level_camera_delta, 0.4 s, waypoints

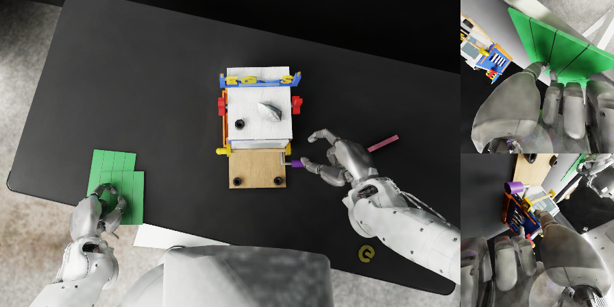R 192 904 143, -68 69 25, -37 -3 -93, 40, tips -49 -71 199, -46 -120 200, -24 -78 96, -5 -82 91, 16 -87 80. L -292 995 45, 38 79 47, -79 2 61, 9, tips -40 86 192, -41 101 192, -25 77 99, -5 79 94, 14 83 85. Camera 1012, 0 99 15, 100 0 0

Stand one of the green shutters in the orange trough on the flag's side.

R500500500500500500502i500500500r500500500 L501501495499500500501t500500500
